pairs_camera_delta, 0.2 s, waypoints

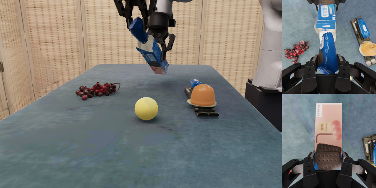R 55 -141 872, -9 99 7, 92 11 -37, 47. L -10 -209 690, 9 89 46, 92 11 -39, 37. Camera 241, -1 -96 -29

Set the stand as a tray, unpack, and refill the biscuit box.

R: position x=+0 y=+0 z=+0 rotation rx=+0.0 ry=+0.1 rz=+0.0 grip=-17 | L: position x=+4 y=+3 z=+8 rotation rx=-0.1 ry=-0.4 rz=+0.1 grip=-12
